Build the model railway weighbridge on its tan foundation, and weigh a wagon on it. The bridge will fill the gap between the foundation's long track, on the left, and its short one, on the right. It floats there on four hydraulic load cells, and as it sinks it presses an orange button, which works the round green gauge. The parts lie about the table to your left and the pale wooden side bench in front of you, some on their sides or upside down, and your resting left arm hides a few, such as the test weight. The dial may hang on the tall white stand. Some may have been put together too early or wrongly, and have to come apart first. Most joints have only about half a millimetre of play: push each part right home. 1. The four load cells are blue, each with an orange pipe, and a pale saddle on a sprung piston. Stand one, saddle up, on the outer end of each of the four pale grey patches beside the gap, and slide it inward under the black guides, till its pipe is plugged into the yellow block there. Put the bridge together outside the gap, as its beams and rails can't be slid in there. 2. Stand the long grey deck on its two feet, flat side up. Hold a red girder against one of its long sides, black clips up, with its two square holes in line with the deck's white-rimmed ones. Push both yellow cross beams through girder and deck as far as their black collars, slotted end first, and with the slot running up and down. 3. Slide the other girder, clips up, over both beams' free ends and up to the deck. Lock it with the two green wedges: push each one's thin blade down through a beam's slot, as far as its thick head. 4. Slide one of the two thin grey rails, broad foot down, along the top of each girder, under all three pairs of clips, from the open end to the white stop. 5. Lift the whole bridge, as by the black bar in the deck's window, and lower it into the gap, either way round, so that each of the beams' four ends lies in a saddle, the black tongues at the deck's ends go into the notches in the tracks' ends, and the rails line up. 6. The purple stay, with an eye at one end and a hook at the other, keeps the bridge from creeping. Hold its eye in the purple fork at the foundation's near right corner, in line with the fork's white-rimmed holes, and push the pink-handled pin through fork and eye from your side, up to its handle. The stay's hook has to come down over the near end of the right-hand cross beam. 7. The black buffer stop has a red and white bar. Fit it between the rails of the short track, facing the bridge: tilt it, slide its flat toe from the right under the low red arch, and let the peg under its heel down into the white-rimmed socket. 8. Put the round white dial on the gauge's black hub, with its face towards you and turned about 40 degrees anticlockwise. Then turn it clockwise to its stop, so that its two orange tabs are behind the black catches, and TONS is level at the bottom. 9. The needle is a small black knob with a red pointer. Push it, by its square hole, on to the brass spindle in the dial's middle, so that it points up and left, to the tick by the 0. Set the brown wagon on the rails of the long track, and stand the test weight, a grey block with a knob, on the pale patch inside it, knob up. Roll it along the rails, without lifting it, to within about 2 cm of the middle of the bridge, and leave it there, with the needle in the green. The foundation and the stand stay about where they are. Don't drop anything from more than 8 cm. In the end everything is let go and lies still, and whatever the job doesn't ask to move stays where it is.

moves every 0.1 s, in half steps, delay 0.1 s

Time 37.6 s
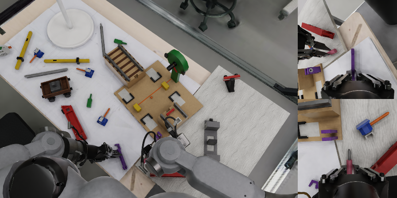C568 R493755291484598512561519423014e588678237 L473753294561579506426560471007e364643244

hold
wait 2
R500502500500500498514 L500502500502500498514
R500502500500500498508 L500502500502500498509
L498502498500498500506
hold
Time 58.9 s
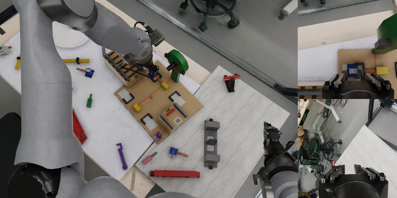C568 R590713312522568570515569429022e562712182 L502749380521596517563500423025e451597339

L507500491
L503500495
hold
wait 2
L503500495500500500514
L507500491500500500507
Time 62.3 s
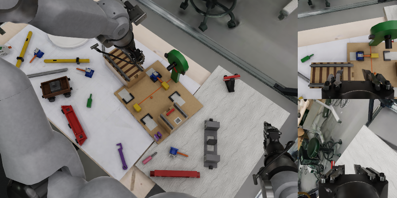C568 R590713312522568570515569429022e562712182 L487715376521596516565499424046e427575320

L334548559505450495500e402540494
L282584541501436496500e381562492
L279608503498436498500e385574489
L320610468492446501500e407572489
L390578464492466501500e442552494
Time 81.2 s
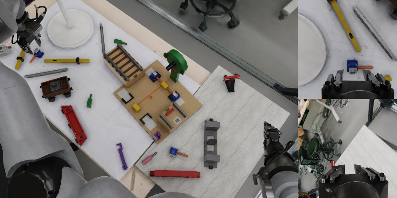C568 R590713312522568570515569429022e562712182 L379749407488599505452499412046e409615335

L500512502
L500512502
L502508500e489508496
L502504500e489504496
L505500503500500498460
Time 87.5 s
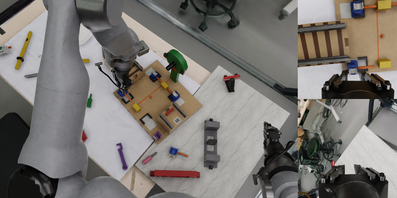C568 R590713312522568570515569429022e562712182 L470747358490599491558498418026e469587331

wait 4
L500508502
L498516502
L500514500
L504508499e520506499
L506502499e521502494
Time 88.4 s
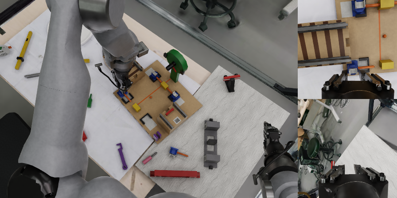C568 R590713312522568570515569429022e562712182 L470749358490599491558498418026e470588332

L501500496
L503500491
L506500489
L510500488
L510498490
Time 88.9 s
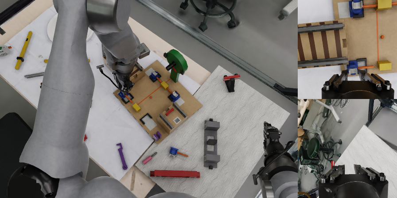C568 R590713312522568570515569429022e562712182 L471750357490599491558498419026e472588331

L507498493
L509498490
L512498488
L511498492
L506498497
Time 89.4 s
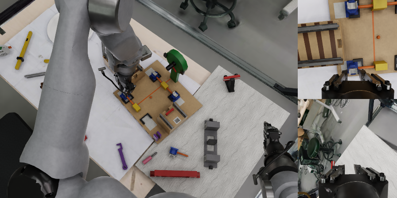C568 R590713312522568570515569429022e562712182 L472750355490599491558498419026e473588331

L504498499
L504498499
L504498499
L504498499
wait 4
L506498497500498500514
L507498495500498500507
L507498493
L498502490
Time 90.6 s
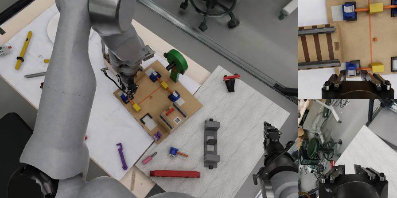C568 R590713312522568570515569429022e562712182 L475749355491599491558498419033e474587330

L500504490
L501504492
L497504494
L495504495e491502506
L495504495e491502506
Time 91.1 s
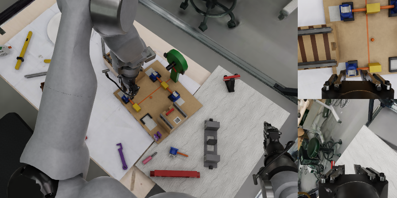C568 R590713312522568570515569429022e562712182 L476749353490599491558499419033e475587330

L495504495
L495504495
L495504495
L495504497
L495504497
L497502496
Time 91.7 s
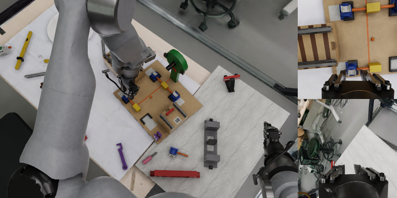C568 R590713312522568570515569429022e562712182 L475749353490599491558499419033e473586330

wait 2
L500476502
L499450508
L504428510
L502418514
L486408492502502500509
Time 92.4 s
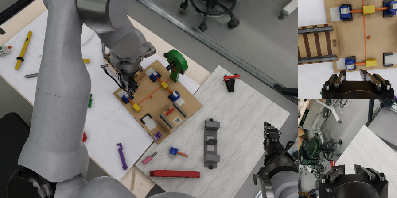C568 R590713312522568570515569429022e562712182 L475739352490599490559497419033e470579325

L469402475504500499509
L457402461502498500506
L454402455
L454404455e466426398
L454404455e469432390
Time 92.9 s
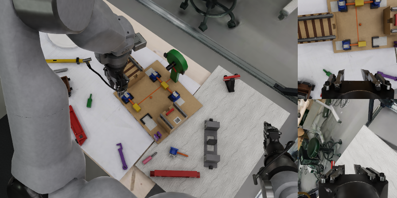C568 R590713312522568570515569429022e562712182 L467716342491599489558497419041e461561308

L470442479
L490480500
L497496507
L497496507
L497496507
L497496507
L497496507
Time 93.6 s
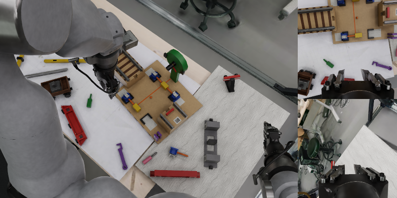C568 R590713312522568570515569429022e562712182 L463706338491599490558497419041e457554296

L499498504
hold
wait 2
L507502503502504500500e502502502
L523512506499514496500e506506513
L550524506497530492500e513516528
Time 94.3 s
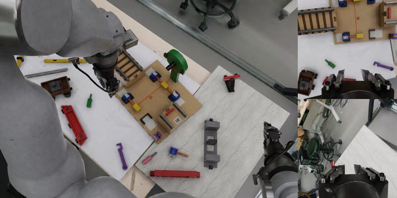C568 R590713312522568570515569429022e562712182 L464706339491599491556498417041e458554297

L575538501494542489500e520526543
L602548491489554484500e526534554
L621556473484562480500e527544564
L636560454481570475500e530554570
L646562428477576470500e531564574
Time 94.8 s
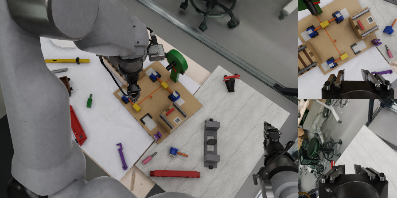C568 R590713312522568570515569429022e562712182 L488717337499599486512486402041e463562309

L644556406472578468500e529574576
L637546387470578465500e527580575
L625536375467578463500e524588571
L606524372467578463500e520592568
L589512379467574463500e516596560
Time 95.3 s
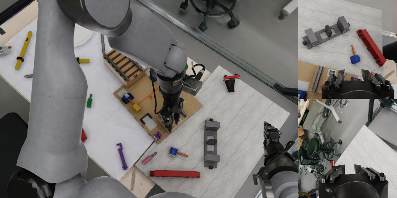C568 R590713312522568570515569429022e562712182 L522729310508590458437472427041e470581327

L569504393470566465500e511594553
L554502410474560466500e506592546
L539500429478554467500e500588538
L529500446483548470500e499580531
L520502464488538476500e498570523
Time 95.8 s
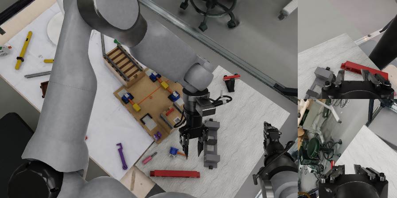C568 R590713312522568570515569429022e562712182 L536730285501577436403486482041e472603338

L516502475491530481500e497558517
L510502486494522487500e496544513
L509502492494512491500e497526507
L505500495497504496500e498510502
hold
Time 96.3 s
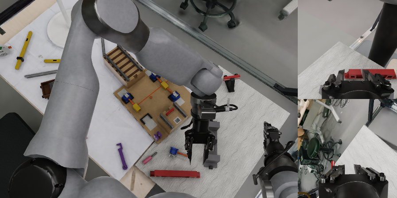C568 R590713312522568570515569429022e562712182 L538730281496573431400498504041e472615342

hold
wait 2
L498530498
L495556497
L493562495
L495542497
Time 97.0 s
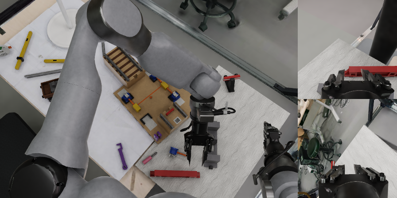C568 R590713312522568570515569429022e562712182 L538737280496573432400499504041e473619342

L497532494
L499530492
L498528490
L499522492
L499514496e498520502
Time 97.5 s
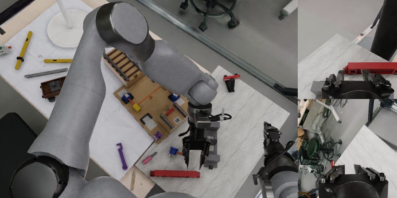C568 R590713312522568570515569429022e562712182 L538745278496573431400499504041e476624342

L499512496e496518503
L501510496
L501512496
L501512496
L501512496
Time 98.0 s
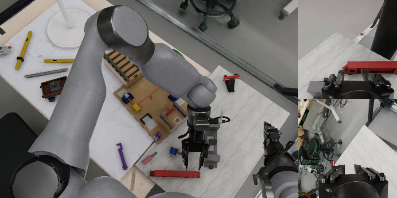C568 R590713312522568570515569429022e562712182 L537748277496573431400499504041e476627342

L501510496
L500506498
hold
L500502502500500500460
L500502502500500500460
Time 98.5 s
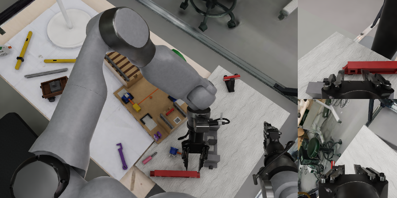C568 R590713312522568570515569429022e562712182 L538749277496573431400499504034e476628342

L500502500500500500472
L500502500500502500478
L500502500500502500478
L500502500500500500478
hold
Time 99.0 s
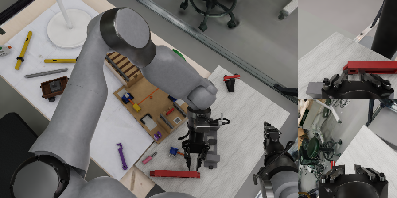C568 R590713312522568570515569429022e562712182 L538749276496572431400499505024e476627342

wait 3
L500470502
L500440502
L502410502507504493490
L502398500512506488490
L500386500517510481490
L498382502522514476490
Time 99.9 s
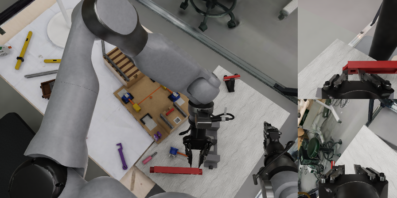C568 R590713312522568570515569429022e562712182 L537733278498577436400503506024e469615342

L498390500524518474490
L496402501526518473490
L494422501524518476490
L496436501524520476490
L494454501523522478490
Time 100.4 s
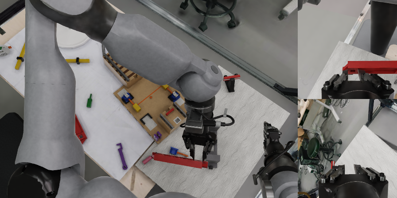C568 R590713312522568570515569429022e562712182 L536710280509589455405522524024e454595338

L494462501521522478490
L494474501518524477490
L494480501518526477490
L490486502517526479490
L492490501515528479490
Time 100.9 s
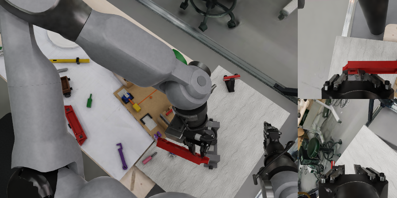C568 R590713312522568570515569429022e562712182 L535704282520593470419533548024e443590335

L492494501513530480490
L490496502511530480490
L490496502509528480490
L490498502506528479490
L490502502503530479490
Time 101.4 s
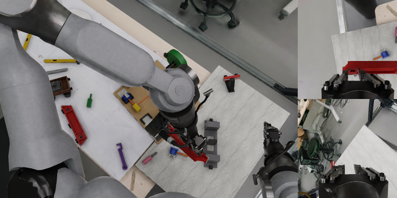C568 R590713312522568570515569429022e562712182 L534702284532591473443541571024e433594336

L490504504501530480490
L493506505500528478490
L493508505498528478490
L492512503494528479490e461540498
L495516507494526477490e469534499
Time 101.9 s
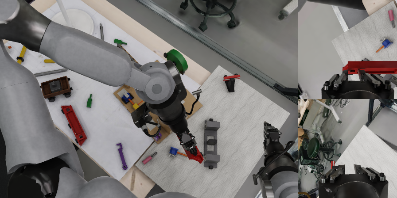C568 R590713312522568570515569429022e562712182 L532704285541583463475549584024e420606337

L493528509492524477490
L493532507490524477490
L493536509490520479490
L498534511491516481490e514510508
L497530509493512485490e524498510
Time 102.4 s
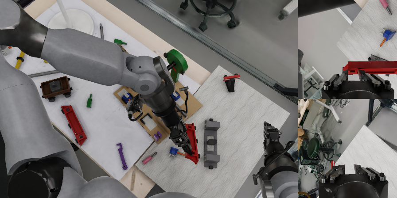C568 R590713312522568570515569429022e562712182 L530710286548570447507557582024e415616338

L495528509496510490490
L499520504497508492490
L501518504497506492490
L501514504497506494490
L499512504497506494490
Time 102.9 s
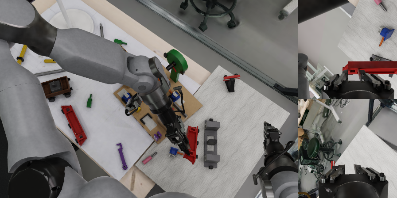C568 R590713312522568570515569429022e562712182 L529716287549563440520559578024e419617340

L503510504497506494490
L501512504497504494490
L500508502499504494490
L500504502
hold
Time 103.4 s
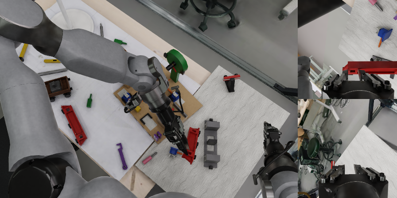C568 R590713312522568570515569429022e562712182 L528719287549559436526560576024e421619341

L504498499
L504498499
L504498499
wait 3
R487510496503498504500e492502487
R451530486505492515500e469506463
R403556466505486530500e444508432
R370562449509484539500e423502408
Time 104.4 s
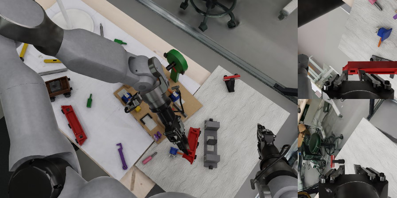C568 R583717311513567573512572431022e557712176 L529719287549559436526560576024e421619341

R349554436510486547500e408492390
R348534427511490551500e404476387
R360512427513494551500e406464388
R385496434512498545500e416456403
R418488447510502535500e434458424
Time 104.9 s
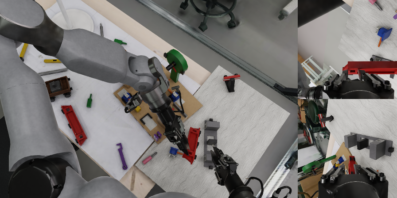C568 R545724295478556580486579441022e536708151 L529719287549559436526560576024e421619341

R452490466506502521500e460470454
R481496485501500508500e485488482
hold
hold
hold
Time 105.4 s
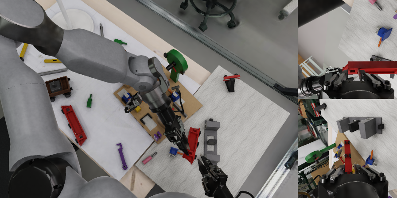C568 R537723289471550582475579443022e528703141 L529719287549559436526560576024e421619341

hold
R499502506500500500519
R496506515500500500519
R493510519500500500512
R494512521e514508512
R492512524e518508513
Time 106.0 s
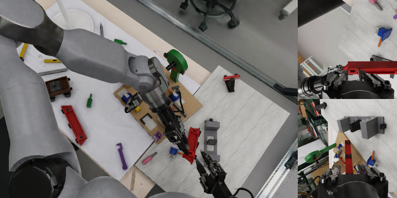C568 R536724292471550582475579444040e528704144 L529719287549559436526560576024e421619341

R493514519
R493510517
R498506511
R497506509
R496508511
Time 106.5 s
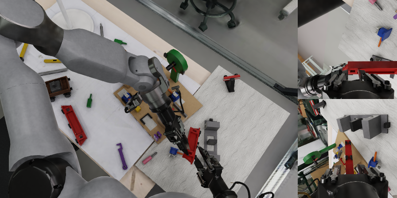C568 R535726295471550582475579443040e530706146 L529719287549559436526560576024e421619341

R494506515
R494506515e512504508
R496506511e513502504
R498506502
hold
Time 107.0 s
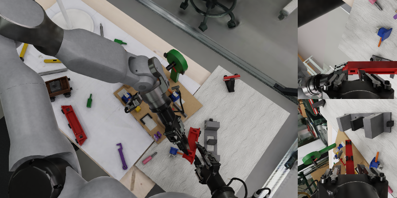C568 R533727298471549582475579444040e531707148 L529719287549559436526560576024e421619341

R500502500500500500460
R500502500500500500460
R500504500498500500473
R500502500500500500481
R500500500500500500481
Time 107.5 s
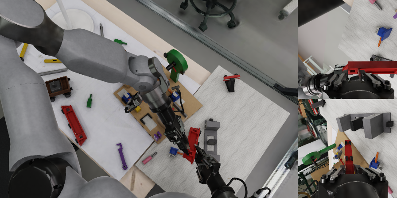C568 R534727298471550582475579444020e532707148 L529719288550559437526559576024e421619341

R500500500500500500481
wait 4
L498500500500500500516
L498500500500500500516
L500500500500500500513
hold
hold
hold
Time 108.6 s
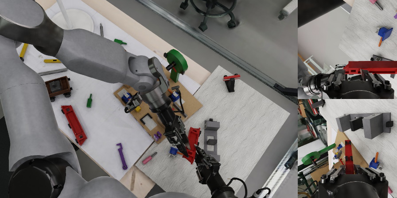C568 R534727298471550582475579443020e532707148 L529719287550559436527560576038e420619340

hold
L487484518
L473468535
L466458550
L463456555
L454452563
L449448568
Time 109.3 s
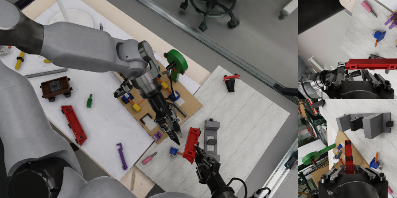C568 R534727298471550582475579444020e532707148 L520710297549559436527560575038e410617335

L447446570
L449446570
L473468543e474494480
L495490517e495490495
hold
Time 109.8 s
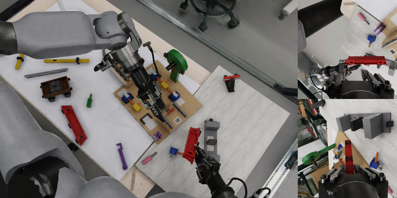C568 R534727298471550582475579444020e532707148 L509699310550559436526559576038e398617328

hold
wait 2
R502502502e500500500
R511502506501502494490e500500500
R522502510506504487490e502500500
R529500515509504482490e504498499
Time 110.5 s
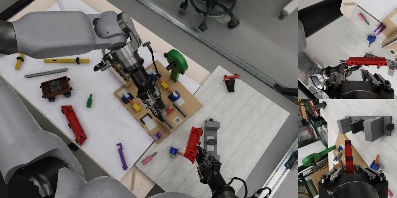C568 R536728299474550583477580445020e532707148 L509699310550559436526559576038e398617328

R533504515508502478490e506500499
R536502518512502474490e508500501
R538496522515502467490e510500500
R534494523514498465490e512500500
R528488522516494463490e514500502
